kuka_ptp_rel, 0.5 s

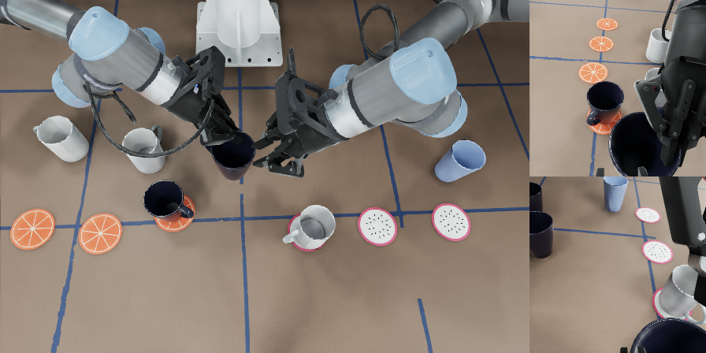R joints 38 -54 91 -43 119 -7, 486 -13 211, 15 63 -76, 99 -6 14, 11. L joints -49 -136 -78 -140 -141 3, 556 29 262, -5 -64 -76, -100 1 6, 33. Camera 836 -5 808, -40 7 -92, 6 100 5

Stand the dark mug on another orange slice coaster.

R: PTP_REL {A1 4.15, A2 -11.44, A3 6.76, A4 0.72, A5 -9.29, A6 14.32}
R: GRIP(0.0)
L: PTP_REL {A1 0.21, A2 0.31, A3 -0.19, A4 -0.57, A5 0.71, A6 -0.03}
L: GRIP(33.7)
